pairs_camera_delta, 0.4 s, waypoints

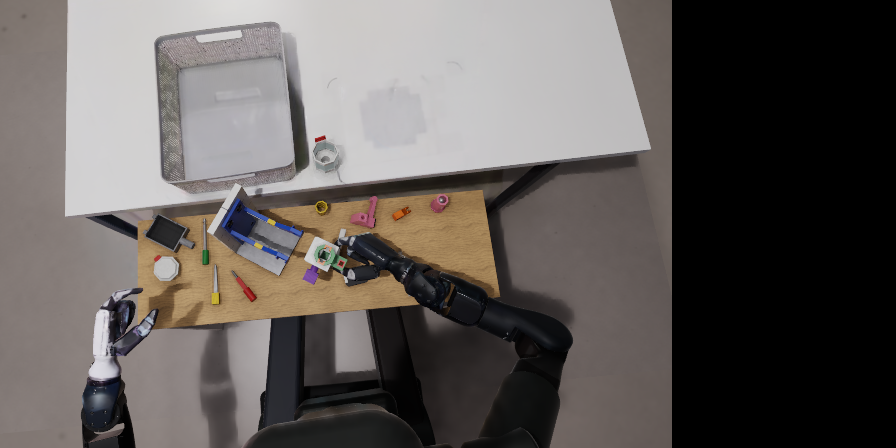R -7 83 1041, -95 31 1, -30 -95 9, 17, tips -54 93 159, -59 132 171, -48 91 112, -66 101 104, -85 106 97. L -340 140 869, 84 -55 4, -53 -83 -17, 36, tips -5 91 163, -6 152 170, 13 109 112, 26 107 111, 47 108 113. Camera 1061, -1 -22 -97

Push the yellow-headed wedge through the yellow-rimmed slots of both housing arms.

R: position x=-32 y=+7 z=+15 rotation rx=-5.1 ry=-0.5 rz=+1.6 grip=-17 thumb thumb_x=+0 thumb_y=+0 thumb_z=+0 index index_x=+0 index_y=+0 index_z=+0 middle middle_x=+0 middle_y=+0 middle_z=+0 | L: position x=+1 y=+0 z=+2 rotation rx=+0.0 ry=+0.1 rz=-0.4 grip=+7 index index_x=+0 index_y=+0 index_z=+0
